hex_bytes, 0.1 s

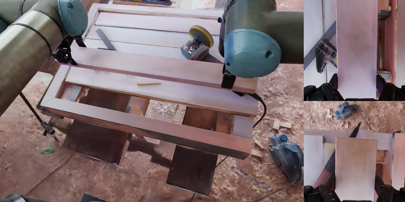R 133 540 331, 2 100 -1, -28 0 -96, 69. L -345 551 470, 2 100 0, -29 0 -96, 70. Camera 768, -14 89 44, 99 16 0

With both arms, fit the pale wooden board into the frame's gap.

806843819800800800A7B80484781C800800800A9E
